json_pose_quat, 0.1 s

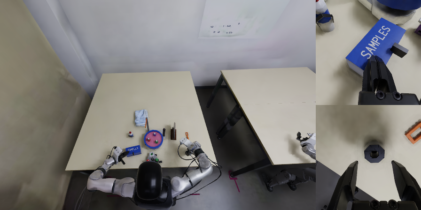R 253 -273 45, 6 10 -99, 72 -70 -2, 50. L 253 209 61, 60 -63 -49, -72 -69 1, 0. Camera -65 -41 1072, 62 1 -79, 0 -100 -2
{"right": {"position": [0.253, -0.273, 0.045], "rotation": [0.031, -0.920, -0.389, -0.048], "gripper": 0.050}, "left": {"position": [0.253, 0.209, 0.061], "rotation": [0.201, 0.795, -0.337, 0.463], "gripper": 0.000}}

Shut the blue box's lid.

{"right": {"rotation": [0.032, -0.920, -0.388, -0.048]}, "left": {"position": [0.251, 0.209, 0.073], "rotation": [0.200, 0.798, -0.338, 0.458]}}
